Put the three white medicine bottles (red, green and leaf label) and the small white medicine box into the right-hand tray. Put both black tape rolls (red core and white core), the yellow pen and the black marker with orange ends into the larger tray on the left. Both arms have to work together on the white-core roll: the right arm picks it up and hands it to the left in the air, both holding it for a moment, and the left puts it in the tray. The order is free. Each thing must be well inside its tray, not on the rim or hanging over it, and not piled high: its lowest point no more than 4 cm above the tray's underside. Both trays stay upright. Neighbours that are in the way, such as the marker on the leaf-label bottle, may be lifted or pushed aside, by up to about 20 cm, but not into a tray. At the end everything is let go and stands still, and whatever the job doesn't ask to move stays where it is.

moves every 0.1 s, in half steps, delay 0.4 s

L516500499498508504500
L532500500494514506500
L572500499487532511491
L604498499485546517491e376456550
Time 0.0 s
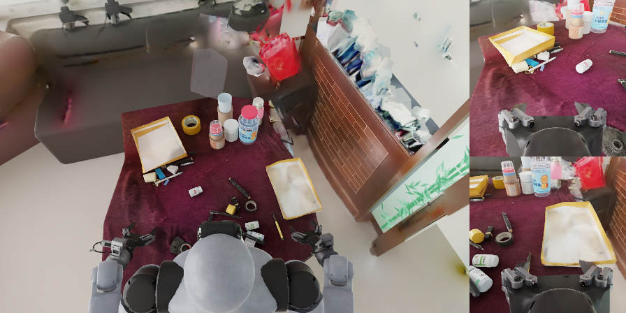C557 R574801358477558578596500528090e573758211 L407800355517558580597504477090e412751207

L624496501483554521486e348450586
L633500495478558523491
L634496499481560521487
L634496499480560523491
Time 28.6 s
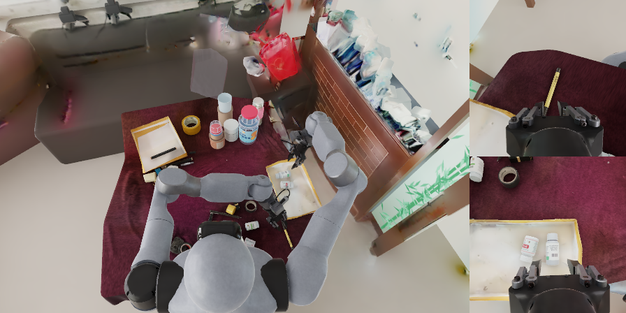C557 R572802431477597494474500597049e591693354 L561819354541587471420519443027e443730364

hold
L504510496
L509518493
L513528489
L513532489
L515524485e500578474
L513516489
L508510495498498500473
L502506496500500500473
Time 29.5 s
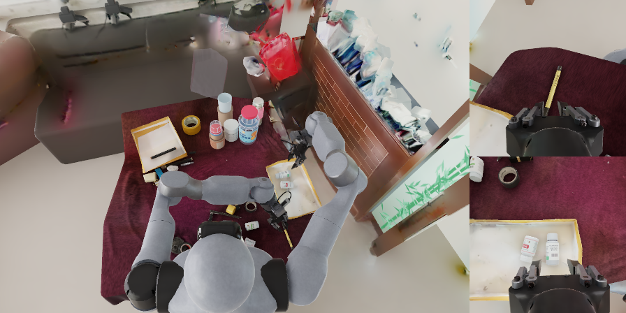C557 R572802431477597494474500597049e591693354 L563824353540587472420519444027e444736362

L500504496500500502485
L500506496500500502494
L498488498
L498468498
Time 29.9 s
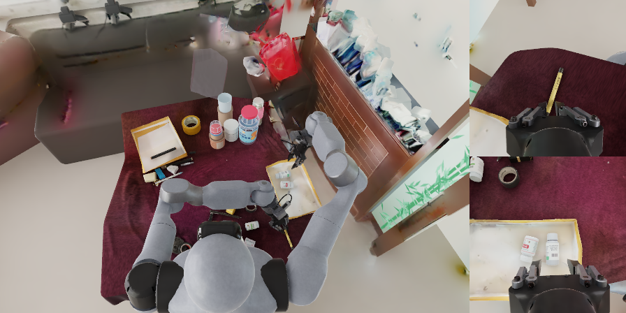C557 R572802431477597494474500597049e591693354 L564826352542586472421520442012e444743360

L502440498
L500426500
L500442502e499432520
L500462502e503430520
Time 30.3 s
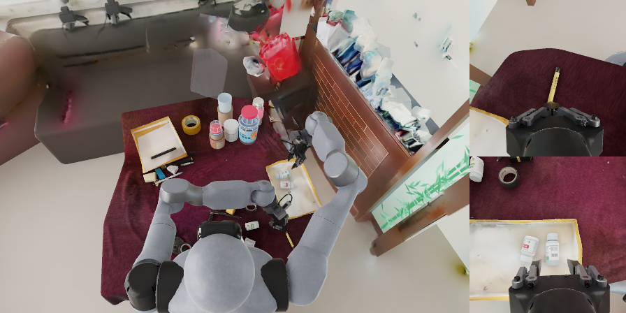C557 R572802431477597494474500597049e591693354 L564823351541587472421519442000e444741361

L494488506
hold
hold
hold
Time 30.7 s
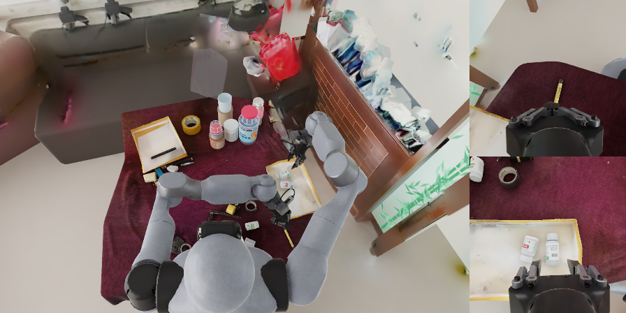C557 R572802431477597494474500597049e591693354 L565812352542586472421519442000e444734363

hold
hold
hold
L494512506502504498514
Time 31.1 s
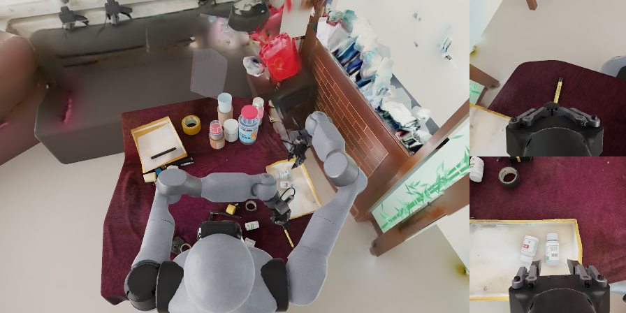C557 R572802431477597494474500597049e591693354 L564811352541587472421519442000e444731364

L489522513506508498509
L480538523508510499516e496480504
L480546527510510497510e498476506
L485544521510506501509
L497538508
L508526499
L508520495
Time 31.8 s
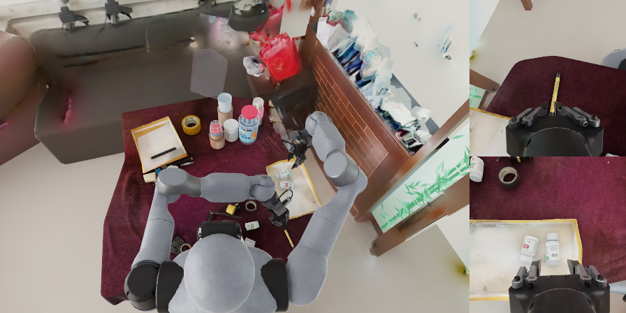C557 R572802431477597494474500597049e591693354 L563816353542587473417524449014e444730364

L506508498
hold
hold
hold
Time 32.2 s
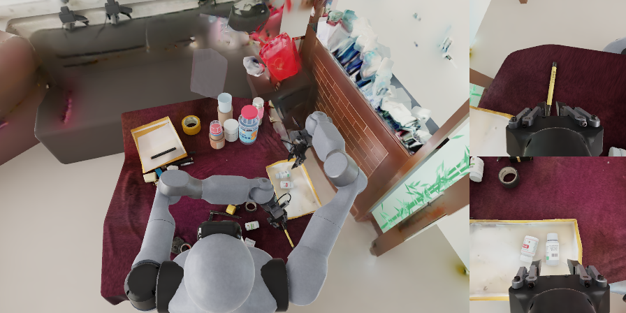C557 R572802431477597494474500597049e591693354 L562824355540588475416525452020e444732363

hold
hold
hold
L502506498
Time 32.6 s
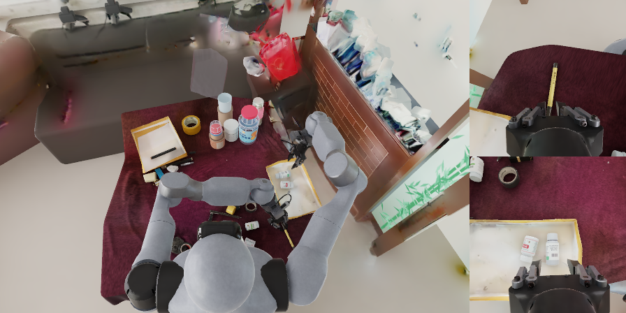C557 R572802431477597494474500597049e591693354 L563824355541588475416525451020e444736363

L504510498
L504508494
L504504496
L504506498
L504506496
L506506494
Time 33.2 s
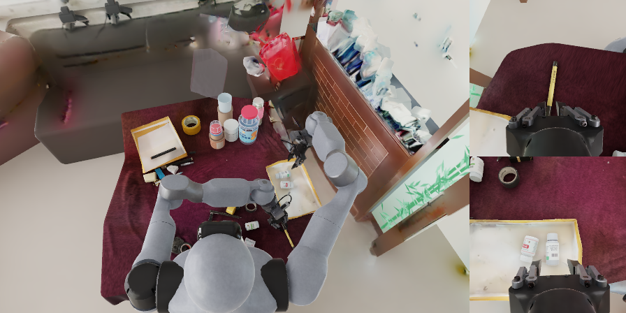C557 R572802431477597494474500597049e591693354 L563825354541588475416525451020e444739362

L504504498
L504506498
L504508496
L500500500500500500500
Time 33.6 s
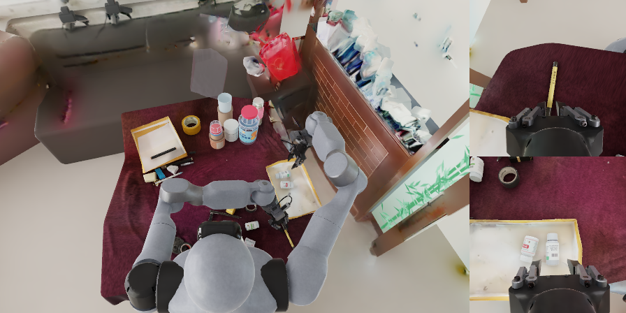C557 R572802431477597494474500597049e591693354 L564826354541588475416525451020e444743360

L500500500
L500498500
hold
hold
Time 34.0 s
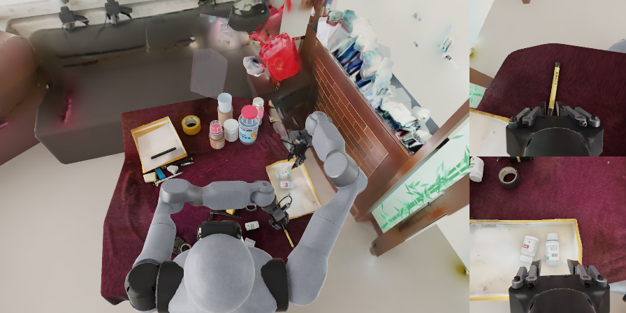C557 R572802431477597494474500597049e591693354 L565827354542587476417526451020e444743360

hold
hold
L500502498500500500495
L500504498500500500495
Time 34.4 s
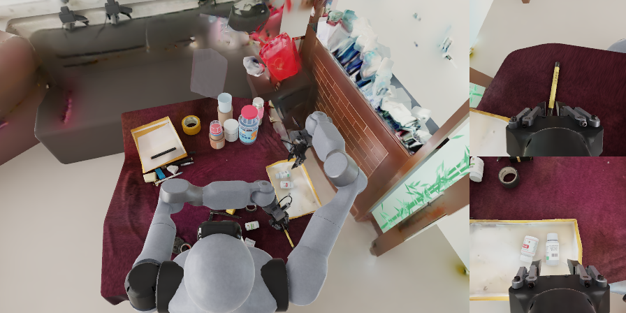C557 R572802431477597494474500597049e591693354 L565826354542587476417526451020e444743360

L500504498500500500491
L500502498500500500493
L500502498500500500486
L500502498500500500489
L500502498500500500492
L500502498500500500492
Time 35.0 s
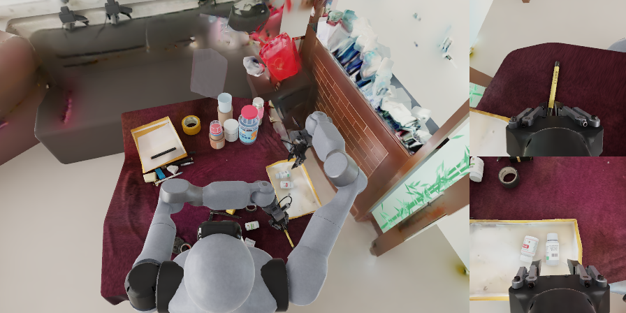C557 R572802431477597494474500597049e591693354 L565827354542588476417526451011e444743360

L498502498500500500492
hold
hold
hold
L498482500
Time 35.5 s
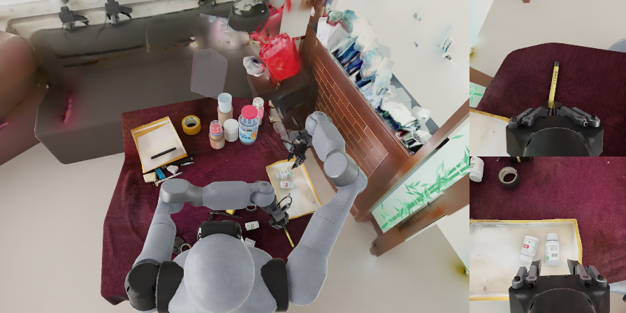C557 R572802431477597494474500597049e591693354 L565827354542587476417527451009e444743360

L498464502
L504436504e498434522
L506422504e500416526
L501440510
L502462504
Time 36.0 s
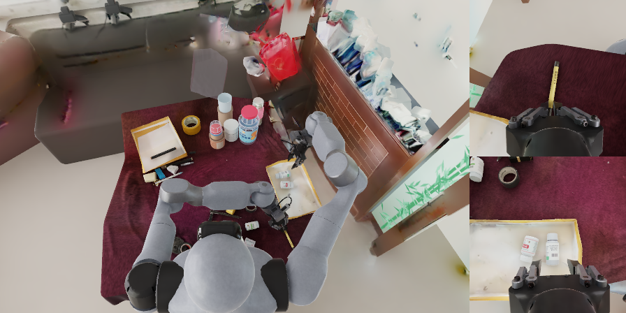C557 R572802431477597494474500597049e591693354 L564826353541588475417525450009e444742361

L502480502e502472506
L504490504e504476504
L502496504
L504496500
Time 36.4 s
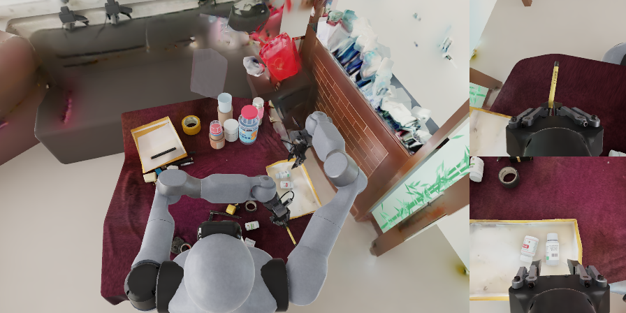C557 R572802431477597494474500597049e591693354 L564814354542588476417526450009e444731364

L506494500
L506494500
L504496500
L502496502
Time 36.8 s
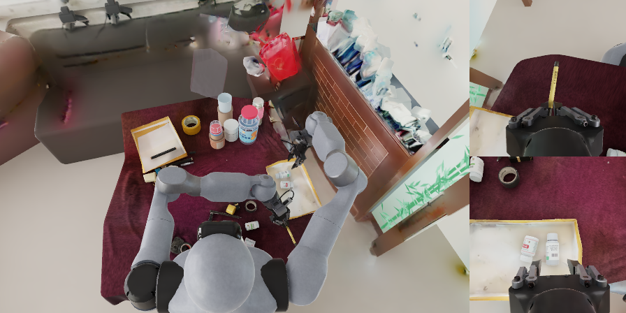C557 R572802431477597494474500597049e591693354 L564813354542588476417526450009e444728364

hold
hold
hold
hold
L485498509498496500492
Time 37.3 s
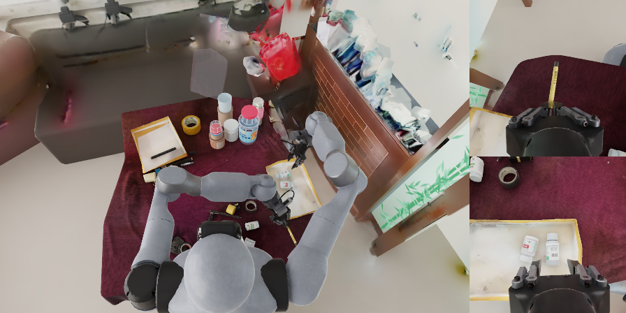C557 R572802431477597494474500597049e591693354 L564812354542587476417526451009e443728364

L471498518498490500492
L433496541496478502492
L404492554494470502492e404462497
L385490568496466502492e388452490
L375490572498466506492
L373490569494462504492
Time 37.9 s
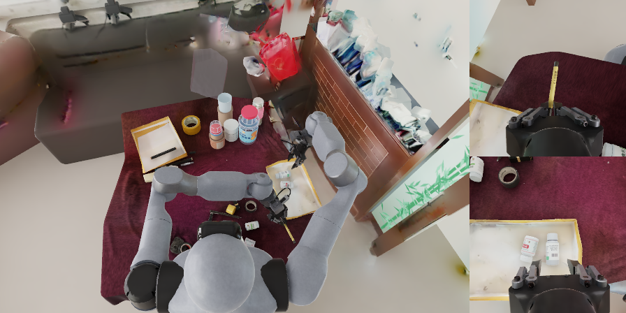C557 R572802431477597494474500597049e591693354 L560812357543587477420525445009e438727364

Re490490503 L377490570494462502492
Re490490503 L377490570494462504492e406462461
L379488570494462504492e417456458
L374488576496462504492
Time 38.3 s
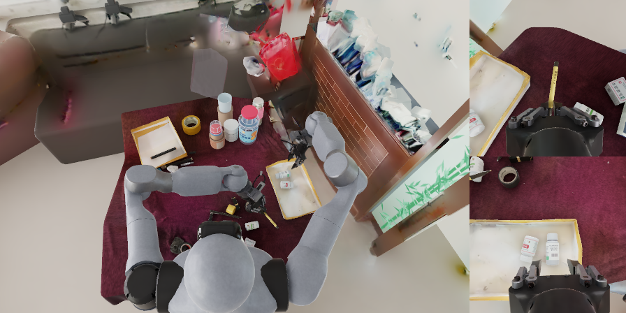C557 R572802431477597494474500597049e591693354 L533809373547587486439521424009e414720360

L373492573494462504492
R493500491 L375490572494462504492
R489500483500500504500 L374490576496460504492
R479504458498500506500 L374490576496460504492e453474459
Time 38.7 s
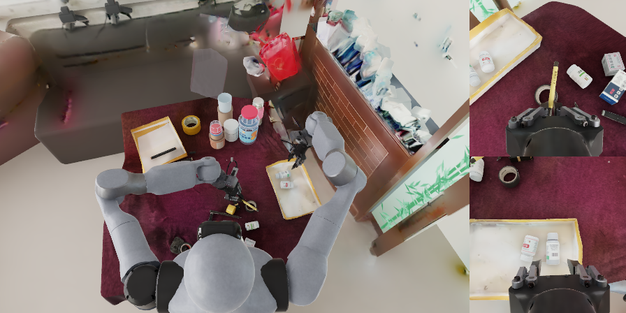C557 R572802431477597494474500597049e590692354 L508807388548587496462516409009e395715351

R470506442498502506500e526466472 L375488574494462502492e462472463
R455506421497500508500 L370490577494462504492
R448508406495500510500 L368492577494460504492
R447510396493500512500 L370490577494460504492
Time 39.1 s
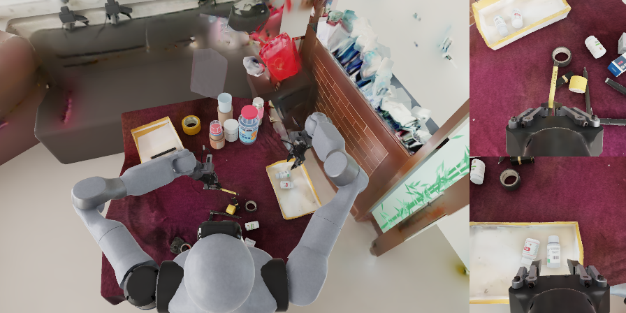C557 R570802428475597494475499597049e593689352 L483804402547588505489511401009e383712342

R443510396495498512500 L368490577494460504492
R443510396495500512505e554498448 L370490577496460504492
R443508396495500512505e554508448 L368490577496460504492
R439506400495500512505 L369490575494460504492e507480509
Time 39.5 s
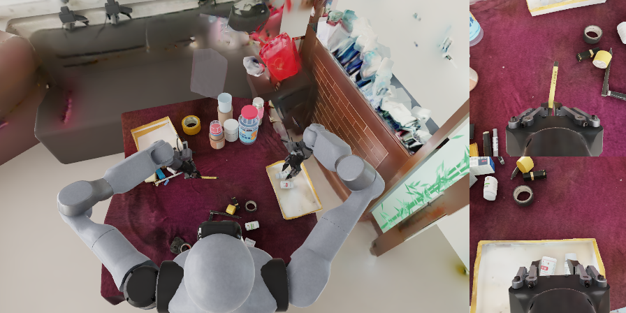C557 R561803412469595493476499597049e600684343 L457802418543590513516506402009e377709336

R439504400495498512500 L368488577494460504492e517478517
R443506398495500512500e543518453 L366492577494460506492
R445510396495500512500e545526451 L366496577494460504492
R441506404497500512500 L394542557496468504492
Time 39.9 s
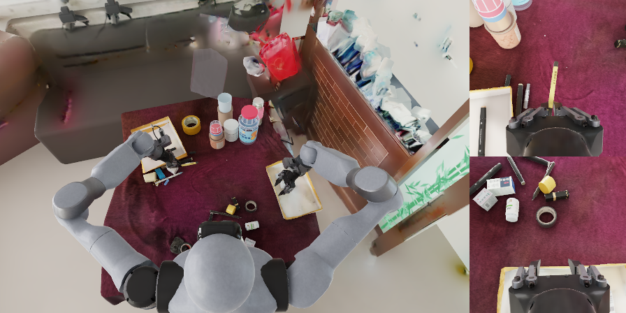C557 R550805393462592492477499597053e610684333 L432800433537591520543502410009e376708336

R444508408495500510500 L419584541496476504492
R453518429495500508500 L461608513496488502492
R460532445496500506500e508526501 L484602503
R471538462e501528512 L496584494e523530518
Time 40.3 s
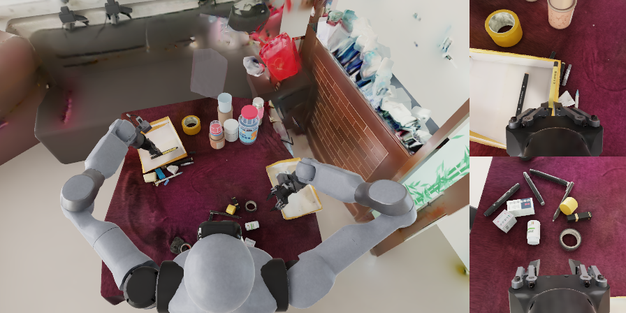C557 R539806374455589491478499598054e617687326 L407800448529592526565501424009e381709341

R474534476 L498564496e523520518
R483524487 L490544495
R489516489 L492534495
R494508494 L496518498
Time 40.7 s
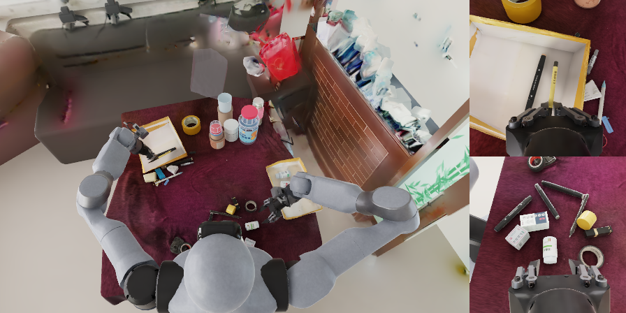C557 R532810364452587490478499598054e619690324 L403818450528593526568500427009e386716345

R498504494 L498508498
R498502496
R498502496
R498502496
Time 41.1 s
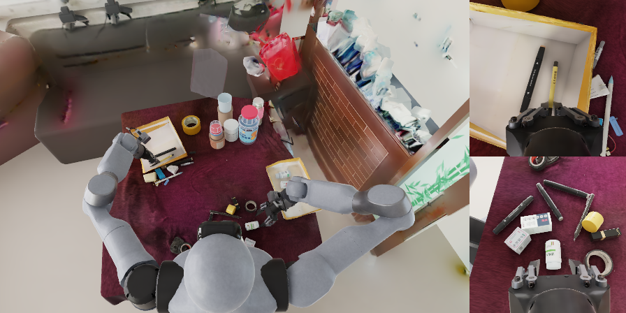C557 R529814363451587489478500598054e618692327 L403826450527593526569500427009e389720347

R498502496
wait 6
R494510498 L500500500500500500518
R488520497 L500500500500500500518
R484528497 L500500500500500500514
R480532501502498500500
R482532499 L500486500
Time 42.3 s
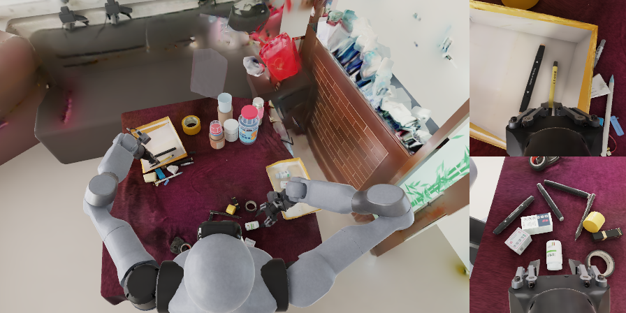C557 R528816362451587489478500598054e618693328 L403826450527593526569500427011e389720347

R484528499 L498474498e498472500
R488522501 L494442498e486452493
R490514501e499518508 L488420495
R496506504500500500468e504514500 L490406497
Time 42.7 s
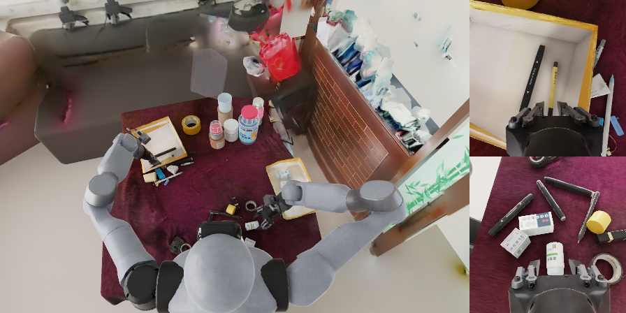C557 R524822361451587489477500597054e615695332 L403826449527593525569500427025e388718347

R500500504500500500468 L496406496
R502500506502500500478 L498422496
R502500506502500500490 L498438498
R500498504500502500490 L498460498
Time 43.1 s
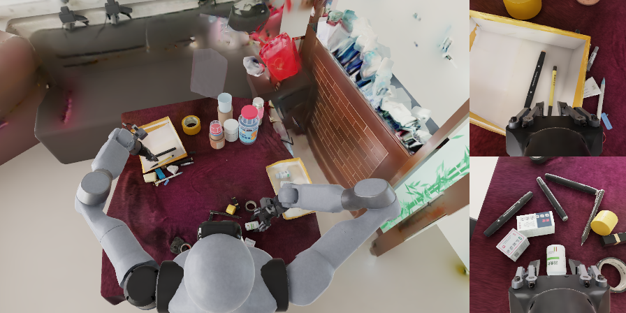C557 R522825360451587488477500597045e614697335 L401812449527593525569500427025e385710345

R500498504500502500490 L498472500
R500480504 L498488498e506480502
R500462502 L498494498e508482505
R498438502
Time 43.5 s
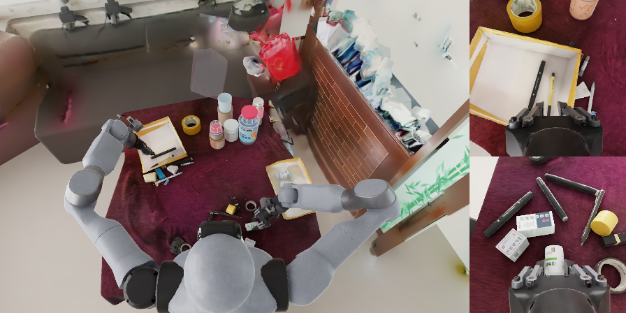C557 R522825360451587488477500597033e614698335 L401800448527593526569500427025e383703342

R498426502
R496442504 L504498502
R496462504e516498477 L504498502
R498482498e511506485
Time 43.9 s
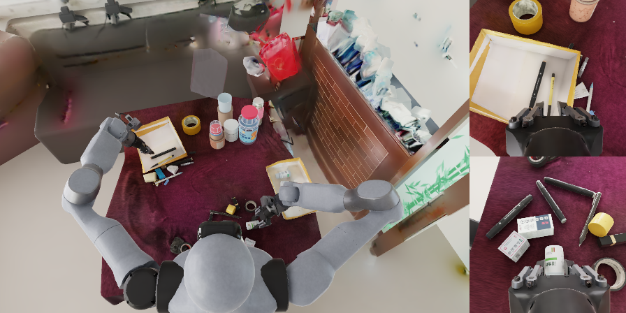C557 R523819360452587488478501597033e616696332 L400798448527593525569500427025e383700342

R496492500
hold
hold
hold
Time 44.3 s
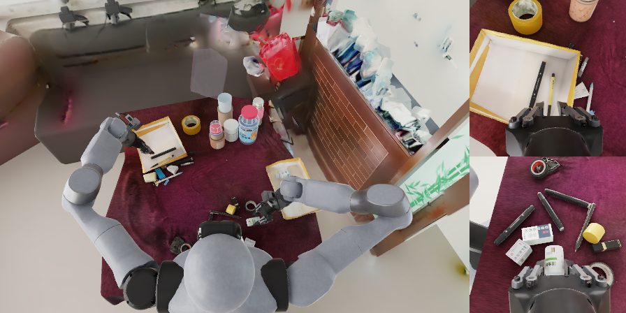C557 R523811361451587489478500597033e618693327 L400798448527593525569500427025e383700342

R514498507 L505500484500504500500
R529496516500502500490 L512502469500510500500
R567490541502510500490 L525508428498520500509
R596484555502514502490 L537510396498526500509
R616484568502516500490e539526433 L549510373498532500513
R623482573502518500490e532532442 L558510364498536500509
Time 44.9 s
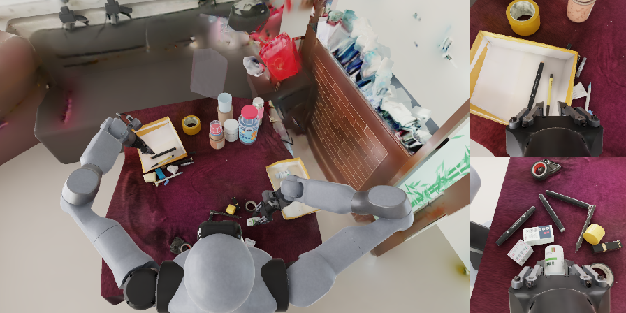C557 R524810361451586488477500597033e620694325 L402797446527593525567500426025e381699340

R623480577502520502490 L560512362498536500513e459478427
R625480575502518502490 L558512362498536500509e463484429
R617498572502516500490 L556512360498536500512
R612520566500516500490e502524506 L556510362498536500509
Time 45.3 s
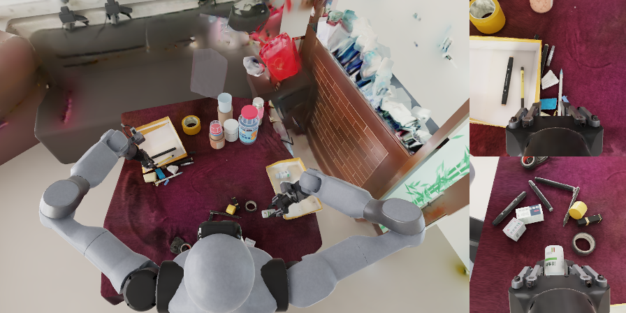C557 R546806373449586493487500599033e626697314 L410799422531593518548501413040e371695325

R568556537498510500490e497532520 L558510362498536500512
R529582518 L558508362498534500509
R506574500 L556510360498534500512
R504556500 L558510362498536500509
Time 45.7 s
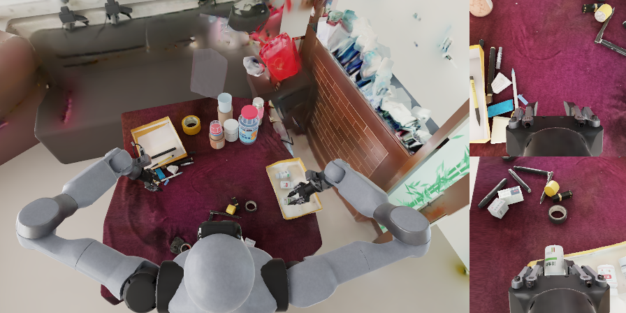C557 R569806386448585498497500600033e628700311 L420802394534594509524500403054e363694311

R502538500 L558510362498536498513
R502528498 L556508364498536498509
R500514500500500500518 L553510373498532500511
R500506500500500500518e502508496 L550510385498530500507
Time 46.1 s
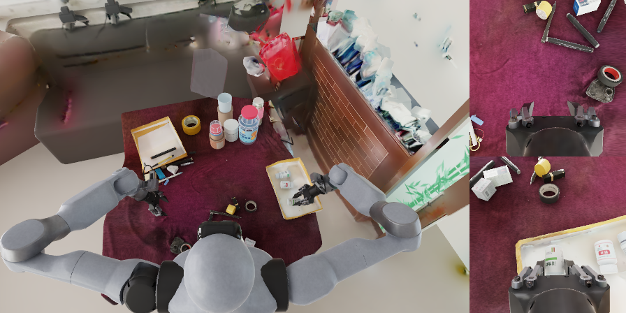C557 R573819388448585500499500600033e627705315 L429804370534594501503500400066e359697298

R500500502500500500514e502506496 L540528419498520500506
L534544450498510498500
L518540471
L509530483
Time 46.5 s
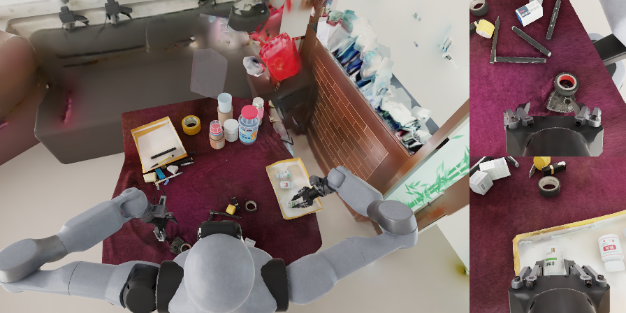C557 R573823388448585500499500600047e626706317 L440806341532594491476499403082e356703289

L503516492
L498506494
hold
hold
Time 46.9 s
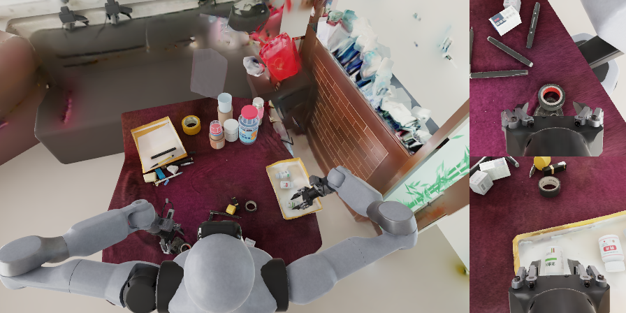C557 R573823388448585500499500600050e626707317 L446813335533594489471499404084e356703291

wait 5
R502486500 L504518498
R506470500 L510534497
R510442501 L513540491
R514420501 L513542491
R512422505 L511534493
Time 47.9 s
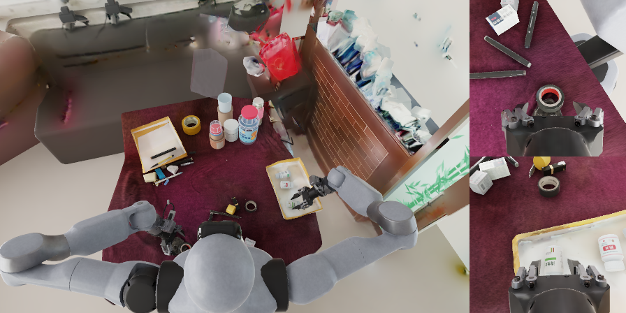C557 R573823388448585500500500600050e626706317 L446814335533594489471499404084e357702294

R510434503e513502463 L508526495
R506456500e510506473 L506514498500500500465
R502472502 L502504498500500500465
R500490498 L502500500500500500476
